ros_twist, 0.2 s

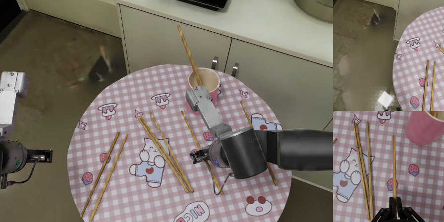R 442 -93 70, 42 6 -90, 15 -99 0, 5. L 490 271 131, 40 -12 -91, -27 -96 0, 14. Camera 122 73 823, 51 -12 -85, -23 -97 0

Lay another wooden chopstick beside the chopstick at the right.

right_twist: {linear: {x: -0.010, y: -0.132, z: 0.000}, angular: {x: 0.04, y: -0.06, z: -0.07}}
right_gripper: {position: 0.000}
left_twist: {linear: {x: 0.000, y: 0.000, z: 0.000}, angular: {x: 0.00, y: 0.00, z: 0.00}}
left_gripper: {position: 0.015}
